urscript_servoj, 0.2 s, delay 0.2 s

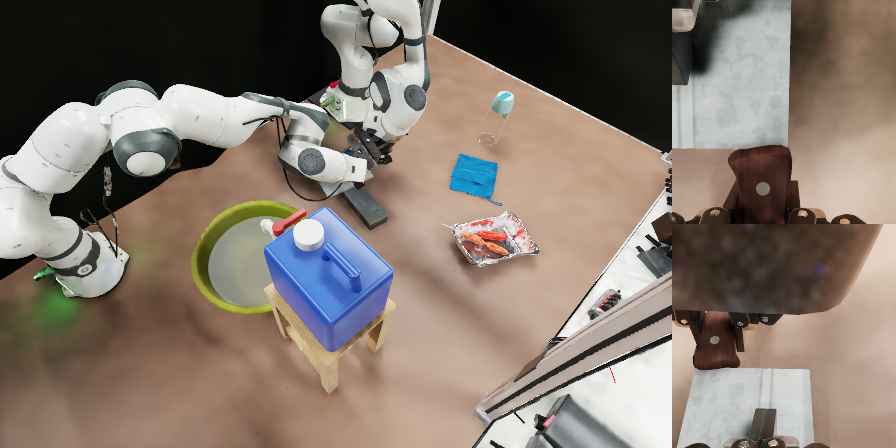R joints 65 54 6 -80 63 161 -64, 270 270 57, -13 66 -74, 94 -16 -31, 1. L joints -59 1 30 -158 -16 138 84, 237 362 45, -39 1 -92, -91 15 39, 28. Camera 842 -366 1004, -41 39 -82, 68 73 0
servoj([1.1378, 0.9440, 0.1056, -1.4026, 1.1044, 2.8017, -1.1237]) # right
rq_move(253) # right
servoj([-1.0368, 0.0209, 0.5216, -2.7626, -0.2794, 2.4024, 1.4680]) # left
rq_move(174) # left

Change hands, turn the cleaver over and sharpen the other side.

servoj([1.1535, 0.9176, 0.1173, -1.4496, 1.1250, 2.8382, -1.1265]) # right
rq_move(255) # right
servoj([-1.0390, -0.0618, 0.5160, -2.8339, -0.2320, 2.4266, 1.4095]) # left
rq_move(255) # left
